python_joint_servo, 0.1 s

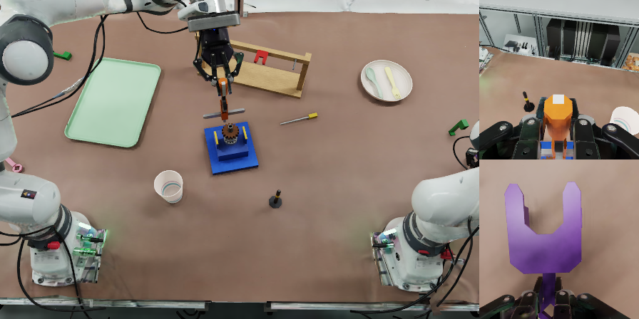R joints -4 -4 -49 -165 -26 159 13, 209 -785 59, -11 -5 -99, -62 -78 11, 14. L joints -10 33 -39 -82 -31 77 120, 297 42 365, -85 -20 -49, -23 97 -1, 22. Camera -262 6 1100, 44 -1 -90, 1 -100 2
right.servo_j([-0.067, -0.075, -0.849, -2.888, -0.455, 2.777, 0.222])
right.gripper.move(0.014)
left.servo_j([-0.176, 0.568, -0.677, -1.436, -0.544, 1.350, 2.090])
left.gripper.move(0.022)

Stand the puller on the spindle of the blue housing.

right.servo_j([-0.073, -0.277, -0.624, -2.872, -0.693, 2.481, 0.387])
right.gripper.move(0.000)
left.servo_j([-0.225, 0.678, -0.666, -1.352, -0.495, 1.369, 2.085])
left.gripper.move(0.000)
